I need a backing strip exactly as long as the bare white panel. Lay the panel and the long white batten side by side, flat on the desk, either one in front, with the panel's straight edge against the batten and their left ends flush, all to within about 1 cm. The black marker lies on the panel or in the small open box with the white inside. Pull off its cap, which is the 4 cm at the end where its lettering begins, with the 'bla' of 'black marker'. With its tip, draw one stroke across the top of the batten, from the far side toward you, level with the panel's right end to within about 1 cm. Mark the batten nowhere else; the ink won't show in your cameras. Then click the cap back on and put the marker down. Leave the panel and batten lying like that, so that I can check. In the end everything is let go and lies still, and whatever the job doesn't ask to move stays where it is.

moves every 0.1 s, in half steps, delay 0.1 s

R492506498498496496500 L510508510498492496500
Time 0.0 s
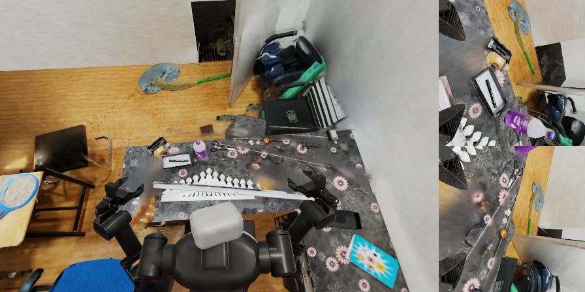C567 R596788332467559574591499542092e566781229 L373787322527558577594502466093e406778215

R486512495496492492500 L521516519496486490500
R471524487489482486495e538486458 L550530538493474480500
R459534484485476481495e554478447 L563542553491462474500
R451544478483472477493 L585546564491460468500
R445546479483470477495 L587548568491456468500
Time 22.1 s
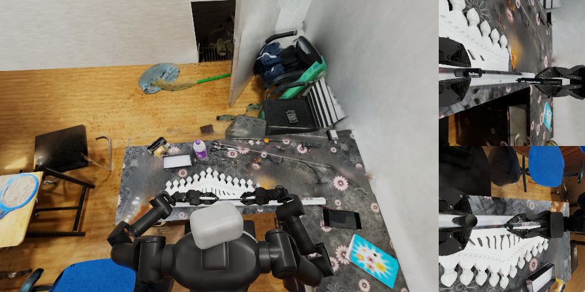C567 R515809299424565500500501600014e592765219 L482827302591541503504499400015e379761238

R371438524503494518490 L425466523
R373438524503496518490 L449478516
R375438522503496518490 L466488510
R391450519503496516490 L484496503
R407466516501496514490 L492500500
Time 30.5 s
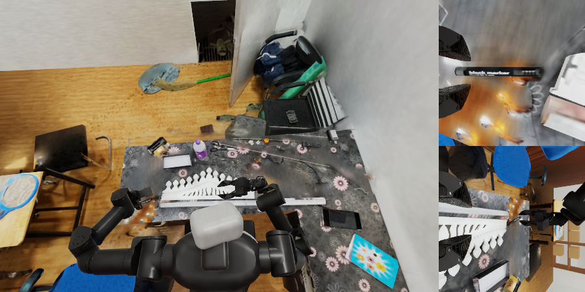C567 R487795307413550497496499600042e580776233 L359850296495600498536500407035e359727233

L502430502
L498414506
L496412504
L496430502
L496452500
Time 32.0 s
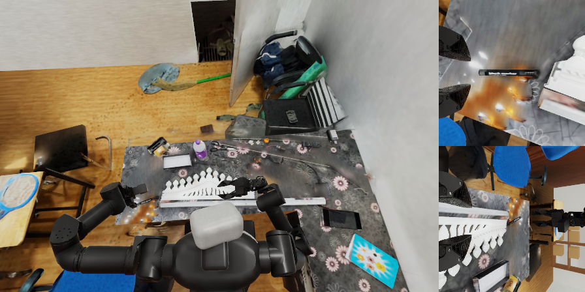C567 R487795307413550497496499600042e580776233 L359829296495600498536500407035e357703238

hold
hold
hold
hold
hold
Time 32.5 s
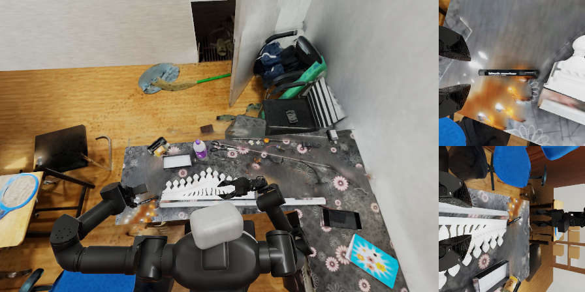C567 R487795307413550497496499600042e580776233 L359829296495600498536500407035e357703238

done
